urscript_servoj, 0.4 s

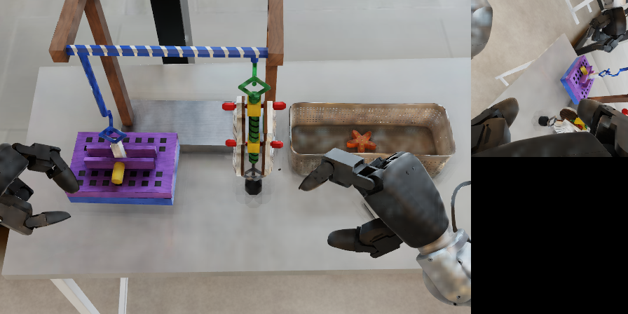R joints -53 -75 86 -11 8 -24 -52, 272 -66 183, 1 83 -56, 49 49 72, 61, tips -25 62 126, -23 133 118, -53 60 57. L joints -55 92 -91 8 -51 -19 5, 297 242 132, 3 -69 -73, 99 -7 11, 25, tips 2 65 127, 2 98 131, 42 40 58. Camera -3 -1 702, 55 5 -83, 6 -100 -2
servoj([-0.9292, -1.3068, 1.5031, -0.1939, 0.1482, -0.4170, -0.9116]) # right
rq_move(91) # right
set_thumb([-0.025, 0.062, 0.126]) # right
set_index([-0.023, 0.133, 0.118]) # right
set_middle([-0.053, 0.060, 0.057]) # right
servoj([-0.9667, 1.6070, -1.5915, 0.1315, -0.8971, -0.3366, 0.0816]) # left
rq_move(187) # left
set_thumb([0.002, 0.065, 0.127]) # left
set_index([0.002, 0.098, 0.131]) # left
set_middle([0.042, 0.040, 0.058]) # left

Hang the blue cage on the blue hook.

halt
